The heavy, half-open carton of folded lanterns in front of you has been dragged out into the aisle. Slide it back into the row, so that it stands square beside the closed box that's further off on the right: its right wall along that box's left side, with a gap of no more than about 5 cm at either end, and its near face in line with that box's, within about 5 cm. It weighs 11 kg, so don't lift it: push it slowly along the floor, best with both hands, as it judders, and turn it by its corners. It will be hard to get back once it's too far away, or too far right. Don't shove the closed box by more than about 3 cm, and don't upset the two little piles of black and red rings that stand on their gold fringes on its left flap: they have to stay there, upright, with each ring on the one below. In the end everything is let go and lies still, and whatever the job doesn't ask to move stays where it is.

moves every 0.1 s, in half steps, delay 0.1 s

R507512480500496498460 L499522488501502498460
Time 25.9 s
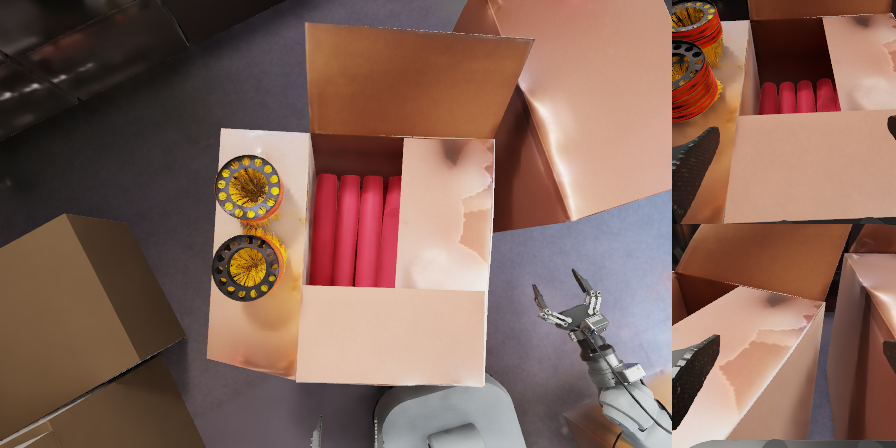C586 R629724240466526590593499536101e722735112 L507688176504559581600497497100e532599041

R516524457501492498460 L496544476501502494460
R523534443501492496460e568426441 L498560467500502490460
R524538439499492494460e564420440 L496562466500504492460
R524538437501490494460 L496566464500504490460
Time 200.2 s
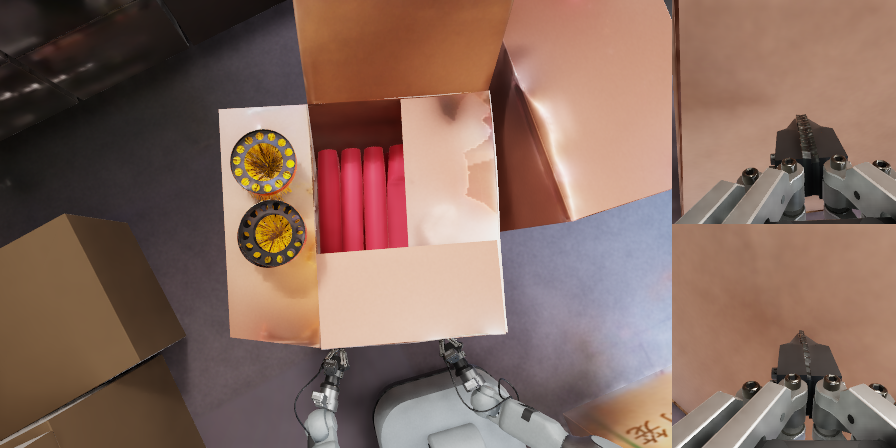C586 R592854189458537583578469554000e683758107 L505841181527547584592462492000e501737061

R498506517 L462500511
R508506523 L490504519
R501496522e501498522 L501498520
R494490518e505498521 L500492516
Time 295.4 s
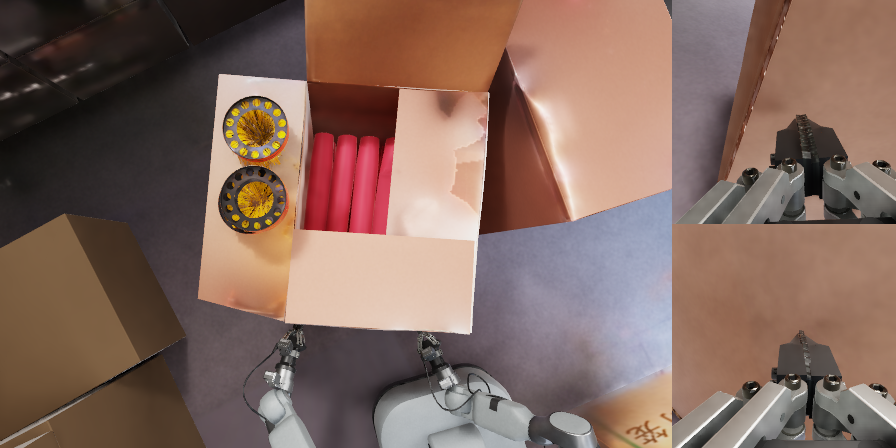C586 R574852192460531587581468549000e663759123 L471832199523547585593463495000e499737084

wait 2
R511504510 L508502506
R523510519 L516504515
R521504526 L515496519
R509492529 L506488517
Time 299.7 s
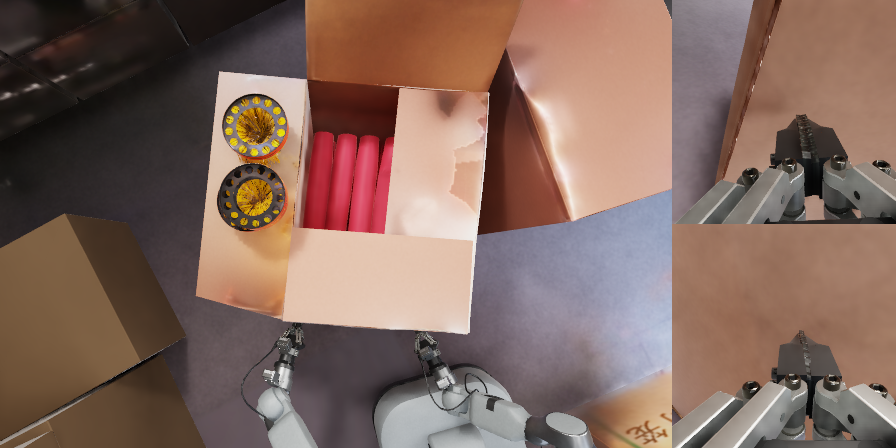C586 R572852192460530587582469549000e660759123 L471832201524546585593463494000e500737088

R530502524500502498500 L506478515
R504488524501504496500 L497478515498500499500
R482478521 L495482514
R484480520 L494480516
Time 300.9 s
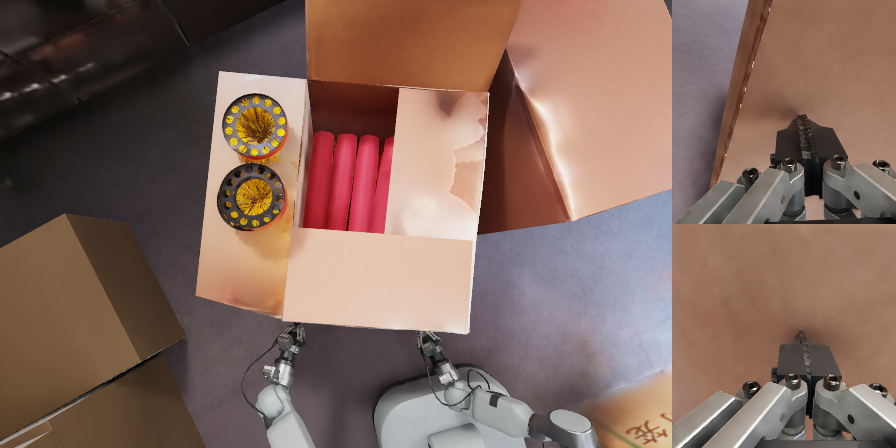C586 R575851196463531587582468547000e662759125 L472828204526548584592462493000e498736086

R500500500 L500500500
L496482517
L498492507
L496496501
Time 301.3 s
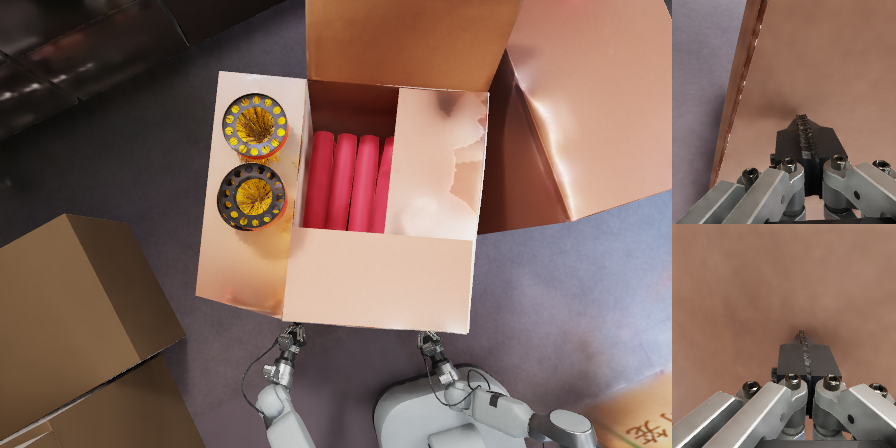C586 R575852196462531587582468547000e662759125 L473829203526549583592462494000e498736086

L496496501
hold
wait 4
R498502492 L498508492
R497504486 L497512486
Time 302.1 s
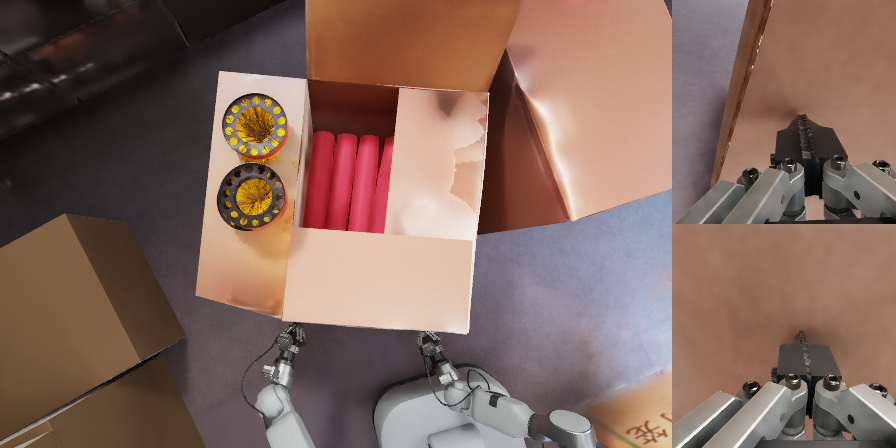C586 R575851196462530587582468547000e662759125 L472829203526549583592462494000e498736086

R496506484 L499514486
R499508486 L502512489
R499506488 L502512489
R499506486 L499512488
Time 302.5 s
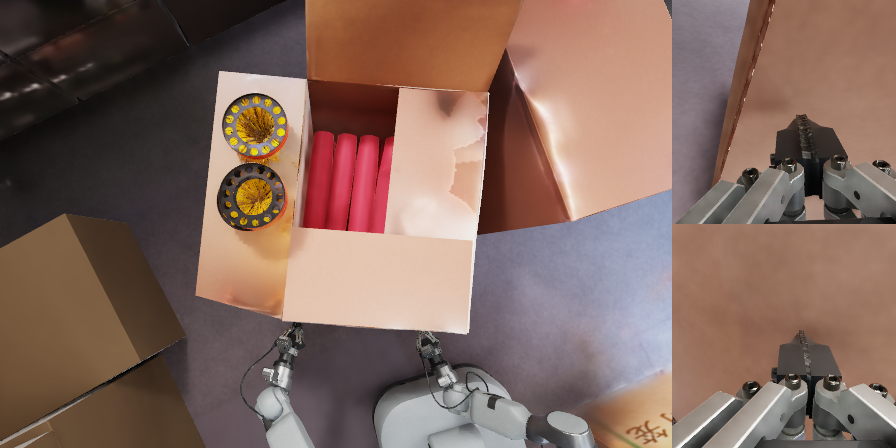C586 R574852194462530587582468547000e660759123 L471831200525549584592462494000e498736086

R497506488 L500510490
R498506490 L502508493
R501502494 L503504497
R503502495 L504504499
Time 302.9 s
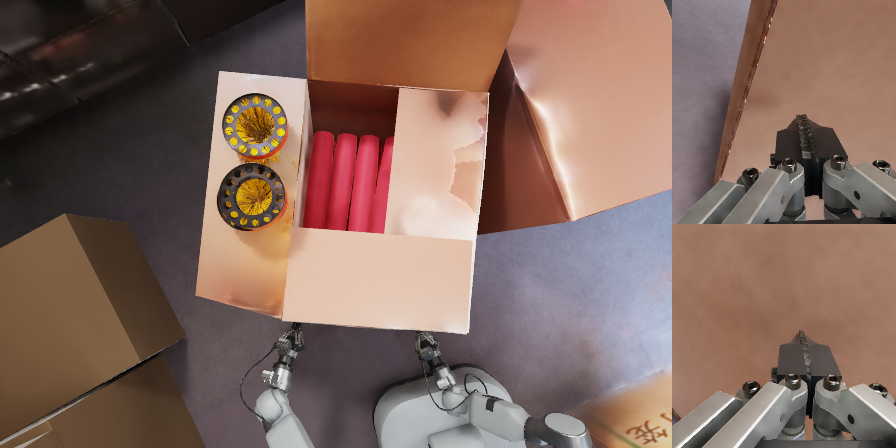C586 R573853192462530587582468547000e659759122 L471832199525549583592462494000e499736086

L504504499
L504502501
L504500501
L504500501
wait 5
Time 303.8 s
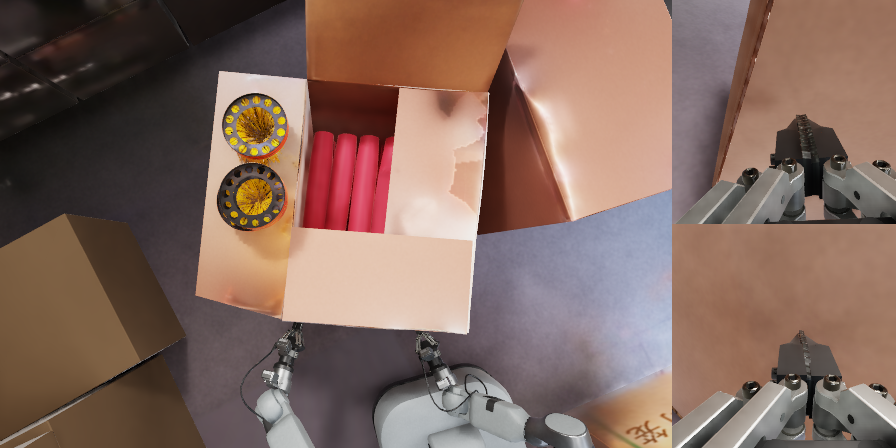C586 R574853192462531587582468547000e660759123 L471832199525549584592462494000e499736086

R511502514 L502490516
R523502525 L505480530
R517494529 L501474531502496501500
R498486525 L495476522504488501500
R484482518 L497482513504492499500
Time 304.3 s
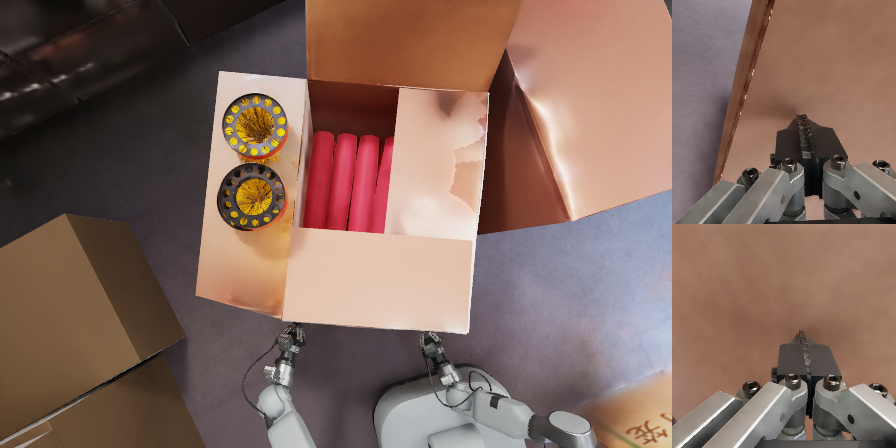C586 R576853195462531587582467547000e662759124 L471829204521548585593463498000e498736085

R487482522 L501484512
R491484521 L490464529506498501500
R493484520502502501500 L488442546515498501500
R488478528505502505500 L486422561519498502500
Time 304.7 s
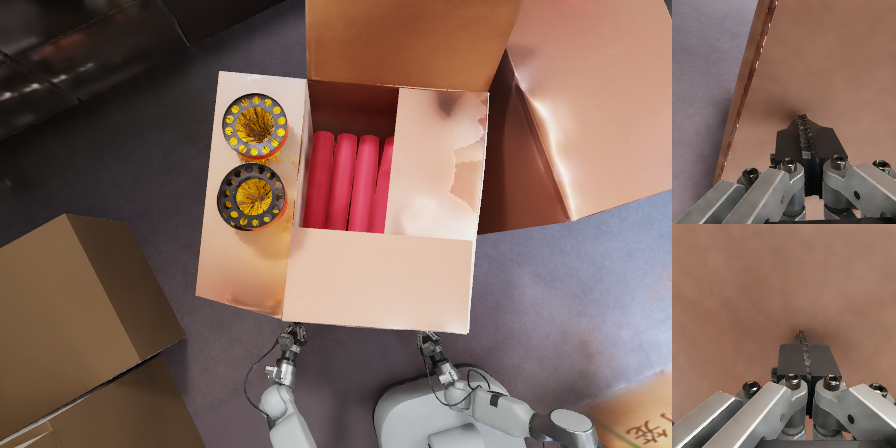C586 R575851197462532587582467548000e663759125 L472828204521548585593462498000e498736083

R484470535505502505500 L481402576523496501500
R482472535505502505500 L477392586525498500500
R479474534505504505500 L475382594529498501500
R481474533505504505500 L477384592529498501500
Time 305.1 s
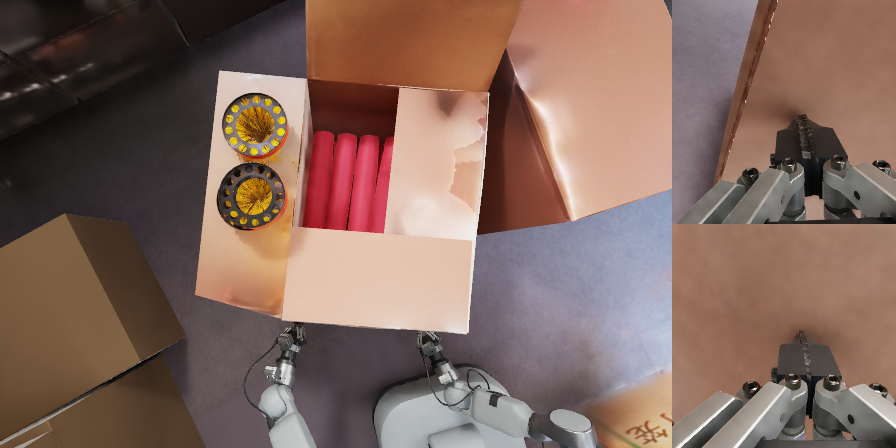C586 R574851196462531587582468547000e662759125 L471829204521549585593462498000e498736083

R500500500500500500500 L500500500500500500500
R500500500500500500500 L500500500500500500500
R501498504 L500488510
R499498504 L496488509
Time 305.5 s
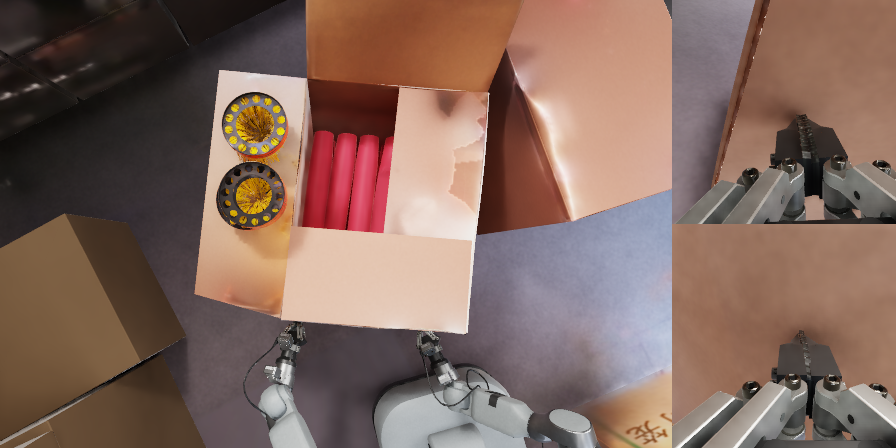C586 R574851197462531587582467547000e662759125 L472828205522548585593462497000e498736084

R499498502 L496490509
R499498502 L498490509
R499498502 L498490509
R499498502 L498490509
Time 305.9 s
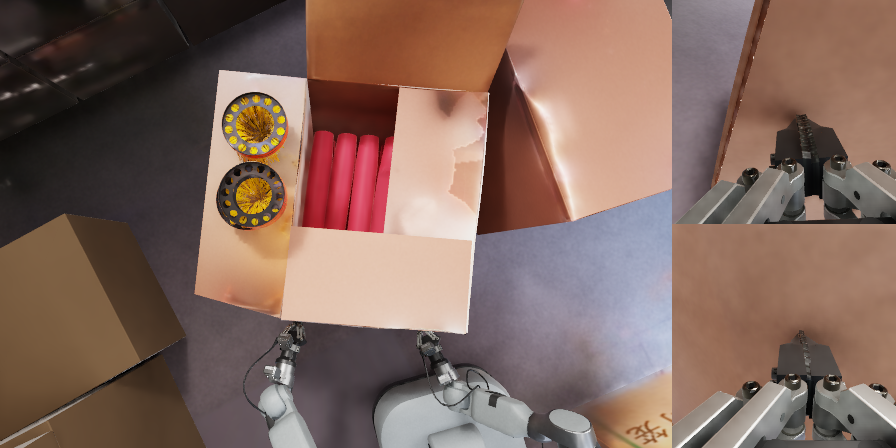C586 R574851197462531587582467547000e661759125 L472828205522548585592462497000e498736084

R497500495 L496496501
R495502489 L495502495
R494504485 L494506491
R498508484 L493510487
R498508484 L494514483
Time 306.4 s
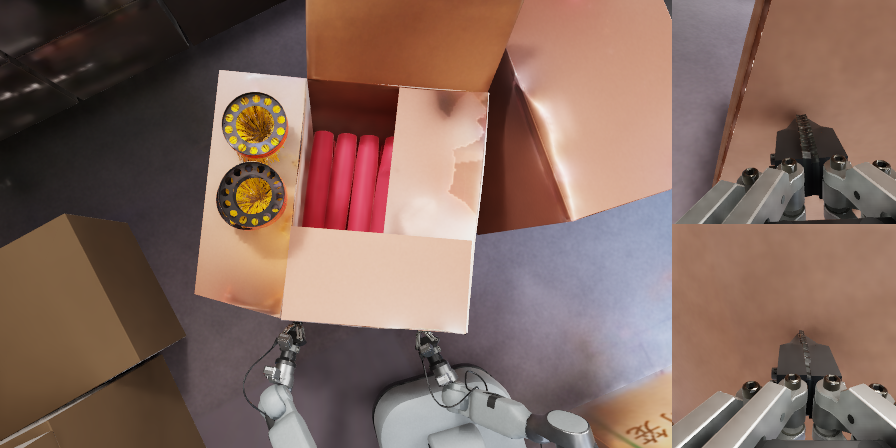C586 R573851195463530588582468546000e660759124 L471827205522546586593462496000e498736084

R498508484 L495518481
R496506484 L497520480
R499506486 L497518480
R500504490 L499514486
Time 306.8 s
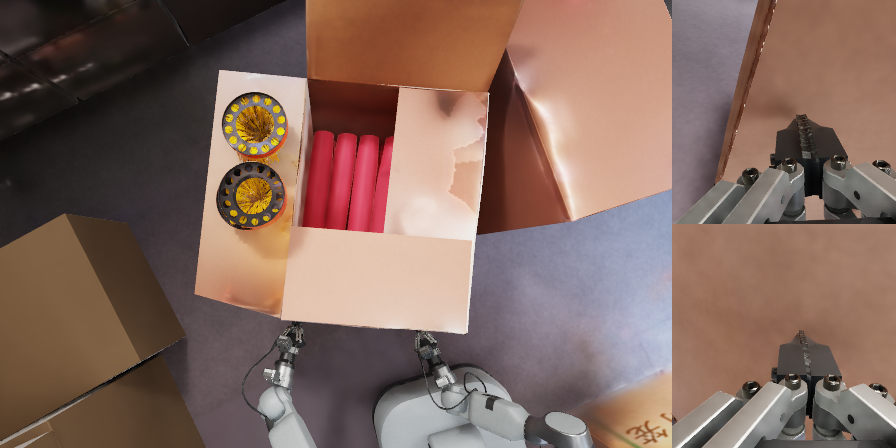C586 R573852193463530588583468546000e659759123 L470829203522546586593463496000e499737085

R500504492 L499512488
R501504494 L500510490
R501502494 L500510490
R499502494 L500510490
R499502494 L500508492
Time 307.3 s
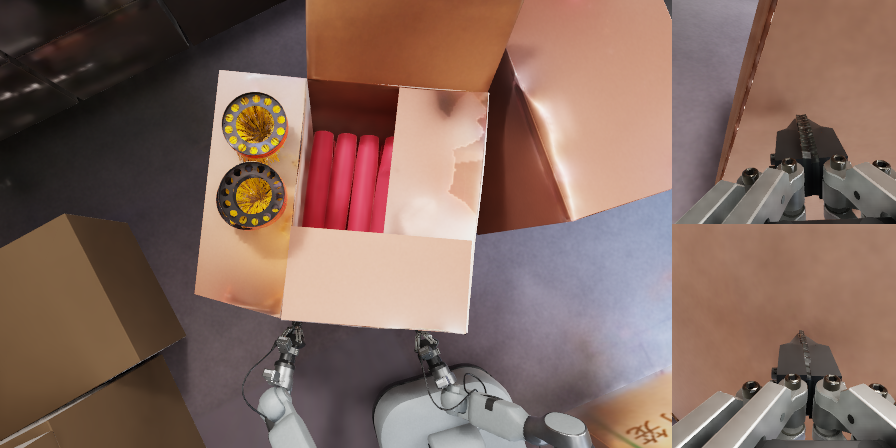C586 R573852193463530588583468546000e659759123 L470829202522546586593462497000e499737085

R501502496 L501506496
L501504498
hold
hold
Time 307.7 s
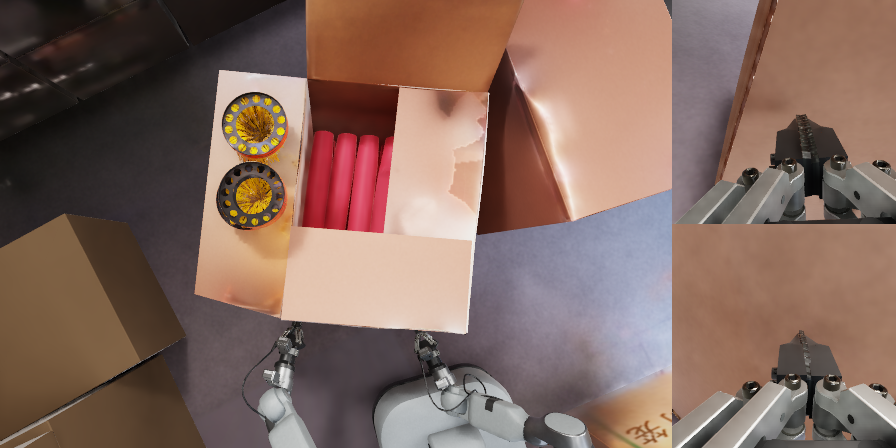C586 R573852192462531587582468547000e660759123 L470830201522547586593462497000e499737085

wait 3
R513506509 L501498506
R525510519 L501498514
R520502524 L500490518
R504490526 L496482519498496500500
R487482522 L494480518
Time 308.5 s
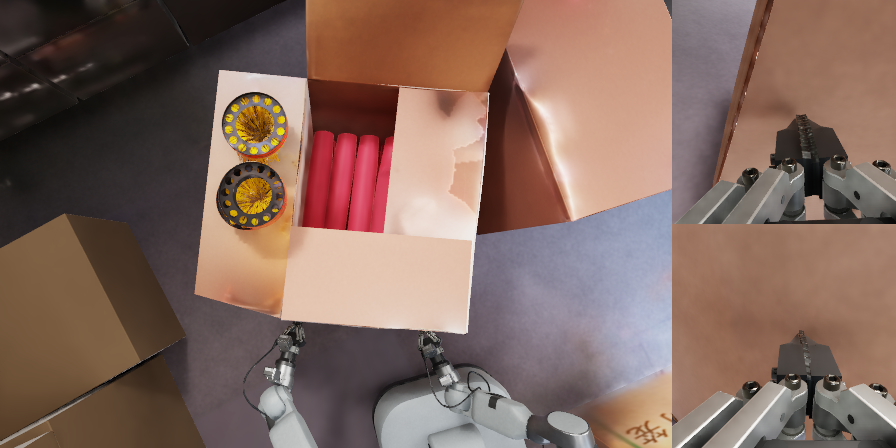C586 R576853195462531587582467547000e661759124 L471830204521548585593462499000e499737085

R486482520 L498474517
R493484520 L492462529508500500500
R492486518503502503500 L490442545516500500500
R488478526503502505500 L486424561521498501500
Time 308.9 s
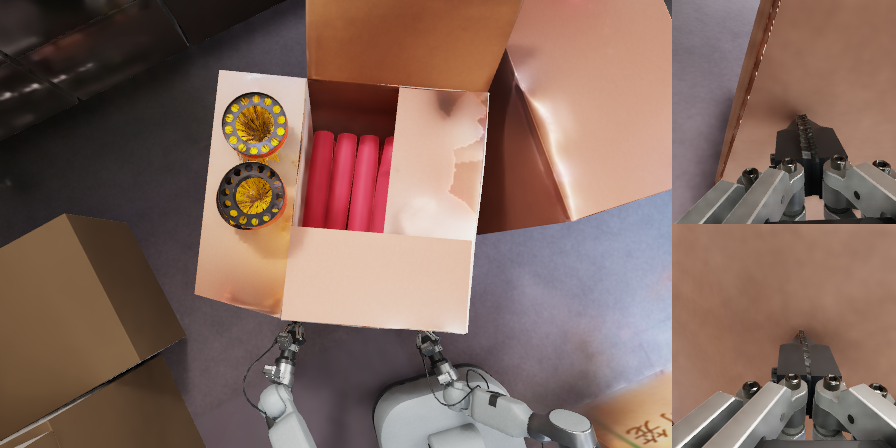C586 R574851197462531587582467547000e662759125 L471828205521548585593462499000e498736084

R484472535505502505500 L483404576523496501500
R481472533505502505500 L481394585525498500500
R479474532505502505500 L477386594527498502500
R481474531505502505500 L479388591527498502500
